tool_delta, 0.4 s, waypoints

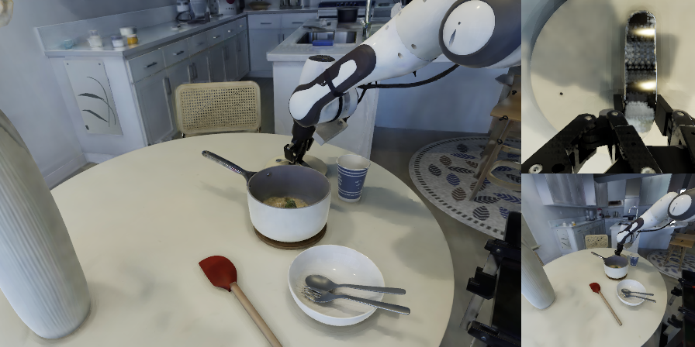R 95 500 938, -16 97 18, -66 4 -75, 28. Camera 537, -2 50 87, 100 4 0

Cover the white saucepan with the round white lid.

R469496366500500500472
